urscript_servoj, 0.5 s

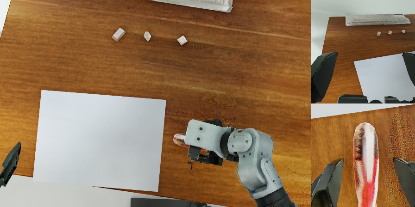R joints -30 -26 21 -3 -20 33 69, 256 -72 23, 13 55 -83, 98 -22 1, 57. L joints -7 24 66 -37 -3 58 -81, 217 296 203, 91 -30 -28, -30 -95 4, 82. Camera 143 9 855, 23 1 -97, 4 -100 0
servoj([-0.5165, -0.4576, 0.3698, -0.0590, -0.3557, 0.5760, 1.2023]) # right
rq_move(76) # right
servoj([-0.1151, 0.4172, 1.1554, -0.6459, -0.0532, 1.0208, -1.4221]) # left
rq_move(0) # left

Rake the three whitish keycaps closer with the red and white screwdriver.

servoj([-0.5239, -0.5395, 0.2829, -0.3477, -0.3487, 0.8423, 1.3481]) # right
rq_move(73) # right
servoj([-0.0523, 0.3711, 0.9193, -0.6969, -0.0518, 0.8725, -1.4099]) # left
rq_move(74) # left
